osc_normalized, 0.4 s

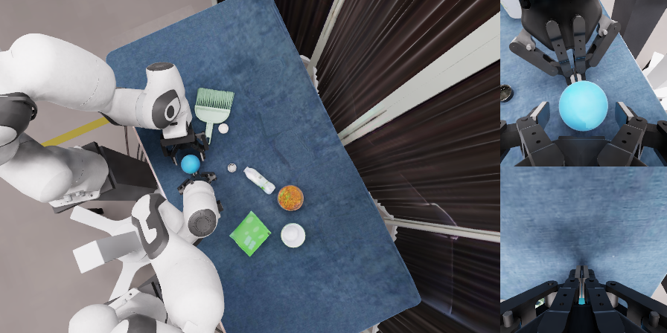R 326 92 29, -1 46 -89, -100 0 1, 1. L 330 145 55, -16 -63 -76, -97 26 -1, 76. Camera 453 -58 1165, 4 9 -99, 91 -41 0

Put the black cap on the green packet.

[0.052, -0.095, 0.258, -0.156, -0.009, 0.034, 1.00, 0.178, 0.136, 0.174, 0.211, -0.002, 0.149, -0.78]
